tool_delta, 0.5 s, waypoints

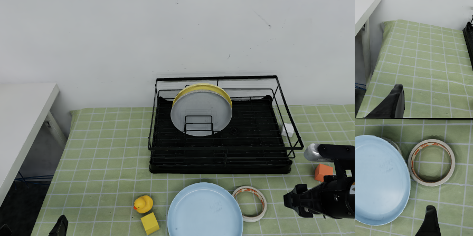R 220 489 212, -29 88 38, 96 28 10, 54. L -273 444 150, -2 38 92, 99 -13 8, 100. Camera 669, -4 74 67, 100 5 0

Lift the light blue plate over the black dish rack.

R496463574507464507484
